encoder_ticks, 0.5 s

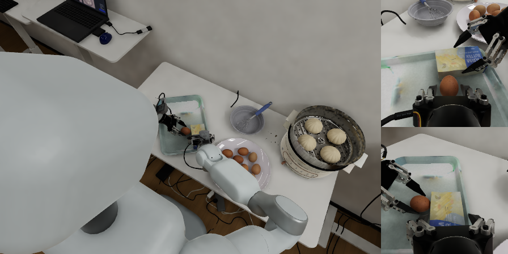R joints -10 60 -62 89 75 -19 28, 522 61 33, 55 44 -71, 63 -78 0, 90. L joints 10 -38 57 -85 -50 14 19, 508 144 25, 33 -56 -76, -86 -50 -1, 55. Camera 31 -186 1071, 42 26 -87, 53 -85 0
1937,2735,1341,3055,2898,1827,2365,90,2163,1621,2696,1086,1476,2212,2266,55

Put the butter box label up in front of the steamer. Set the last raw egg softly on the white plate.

1934,2736,1339,3055,2896,1829,2364,89,2162,1619,2696,1087,1476,2213,2267,56
